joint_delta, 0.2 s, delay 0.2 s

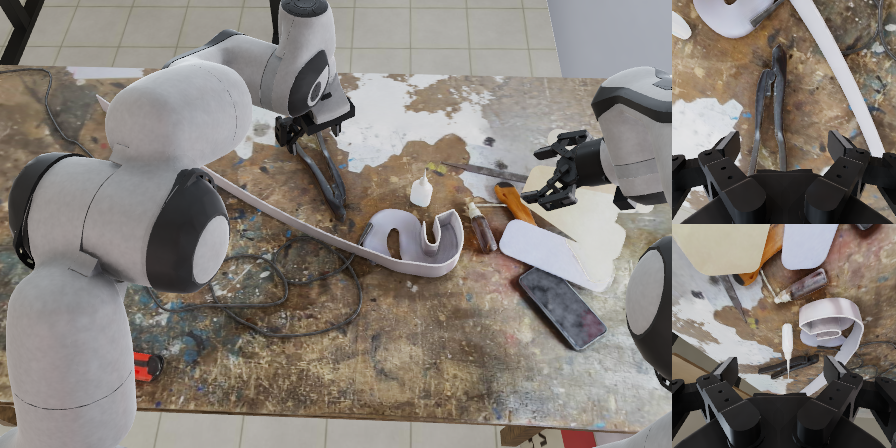R joints -1 6 -12 -132 59 131 7, 551 -310 206, 29 58 -77, -94 34 -10, 85. L joints -12 32 -6 -95 4 127 84, 649 88 163, 1 0 -100, -50 86 0, 85. Camera -49 10 1079, 49 3 -87, 4 -100 -1

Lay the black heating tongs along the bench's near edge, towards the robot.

R498496497498492494505501 L490616496612518500531500
